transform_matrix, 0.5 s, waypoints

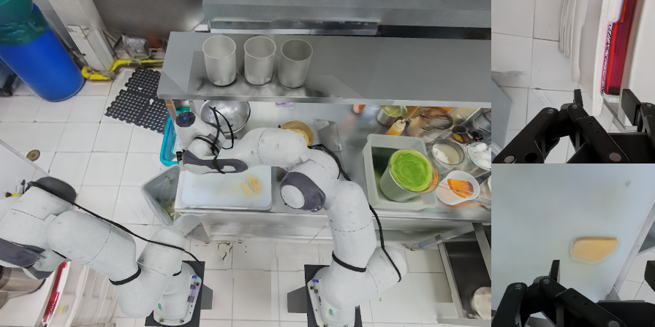R 477 264 106, 5 4 -100, -26 97 2, 88. L 134 822 -68, -2 18 -98, -16 97 18, 46. Camera -97 39 1218, 46 1 -89, 3 -100 1
right matrix: -0.965 -0.258 0.050 0.477 -0.256 0.966 0.035 0.264 -0.057 0.021 -0.998 0.106; gripper: 0.088
left matrix: -0.987 -0.161 -0.023 0.134 -0.162 0.970 0.181 0.822 -0.007 0.183 -0.983 -0.068; gripper: 0.046

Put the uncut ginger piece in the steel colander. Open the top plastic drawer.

right matrix: -0.960 -0.272 0.060 0.484 -0.271 0.962 0.019 0.265 -0.063 0.002 -0.998 0.112
left matrix: -0.991 -0.136 -0.003 0.138 -0.134 0.972 0.191 0.834 -0.023 0.189 -0.982 -0.073
